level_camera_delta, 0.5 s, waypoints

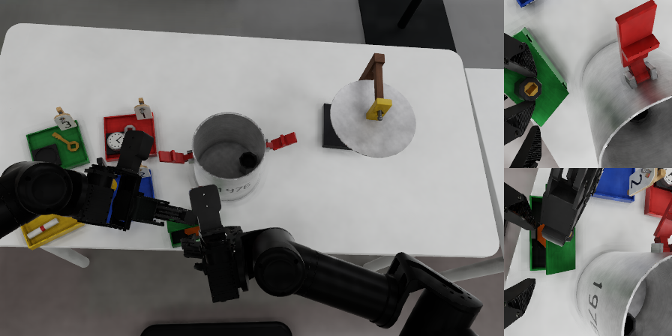R -15 901 195, -11 89 44, 97 0 23, 61. L -59 883 228, 57 82 11, 80 -52 -31, 28. Camera 962, 8 93 36, 100 -8 0

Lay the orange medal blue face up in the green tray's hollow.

R466502501500500500501 L498498507490500497472
